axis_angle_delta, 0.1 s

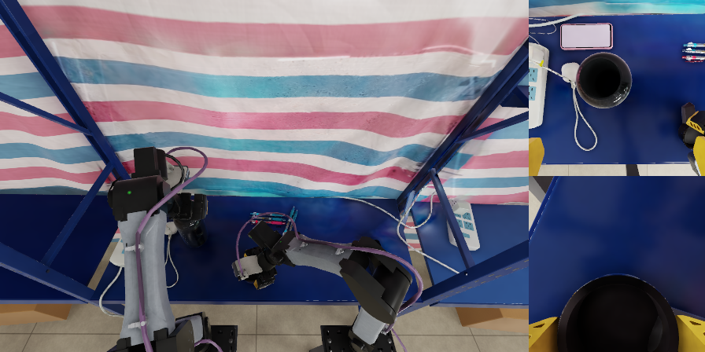R 192 86 34, -7 46 -89, 91 39 13, 68. L 270 275 310, 45 0 -89, -1 -100 -1, 93. Camera -71 71 876, 62 -2 -78, 0 -100 3

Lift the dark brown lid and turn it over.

right position: 0.0 -0.2 4.6; rotation: 0.27 0.64 -0.72 5.4; gripper: 5.7
left position: 0.0 -0.5 0.2; rotation: -0.67 -0.74 0.00 3.4
